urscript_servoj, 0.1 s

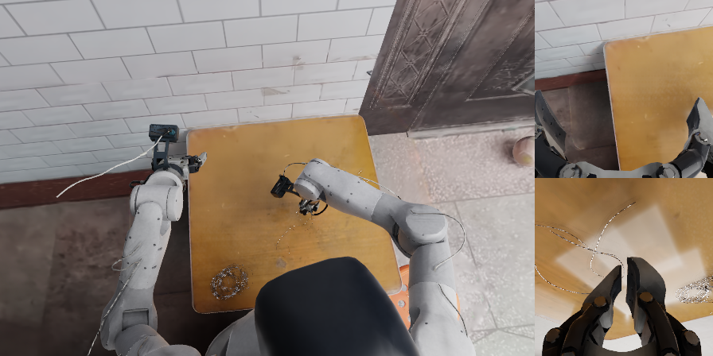R joints -18 -70 -8 -66 -12 -2 74, 466 -104 53, 0 0 -100, 79 -61 0, 3. L joints 62 -61 -78 -112 58 15 -76, 560 251 358, 81 -11 -58, -14 -99 0, 126. Camera 45 56 1300, 40 -3 -91, -10 -99 -2
servoj([-0.3214, -1.2132, -0.1430, -1.1487, -0.2160, -0.0294, 1.2989]) # right
rq_move(249) # right
servoj([1.0838, -1.0704, -1.3565, -1.9488, 1.0081, 0.2567, -1.3305]) # left
rq_move(0) # left

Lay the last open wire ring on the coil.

servoj([-0.3335, -1.2461, -0.1465, -1.1984, -0.2188, 0.0434, 1.3063]) # right
rq_move(255) # right
